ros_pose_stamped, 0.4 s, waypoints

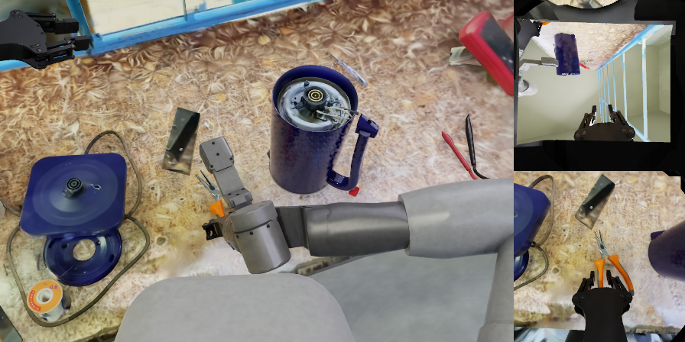R 396 43 17, 49 22 -84, 43 -90 1, 29. L 510 233 333, 52 -79 -34, 84 55 0, 29. Camera 19 6 803, 52 -2 -85, 0 -100 3
right_pose: {position: {x: 0.3955, y: 0.0430, z: 0.0167}, orientation: {x: -0.936, y: -0.211, z: -0.275, w: 0.057}}
right_gripper: {position: 0.0295}
left_pose: {position: {x: 0.5103, y: 0.2327, z: 0.3331}, orientation: {x: 0.390, y: 0.721, z: -0.272, w: 0.505}}
left_gripper: {position: 0.0287}

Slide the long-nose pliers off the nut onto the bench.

right_pose: {position: {x: 0.3975, y: 0.0413, z: 0.0508}, orientation: {x: -0.927, y: -0.217, z: -0.299, w: 0.064}}
right_gripper: {position: 0.0304}
left_pose: {position: {x: 0.5104, y: 0.2327, z: 0.3331}, orientation: {x: 0.390, y: 0.721, z: -0.272, w: 0.505}}
left_gripper: {position: 0.0300}
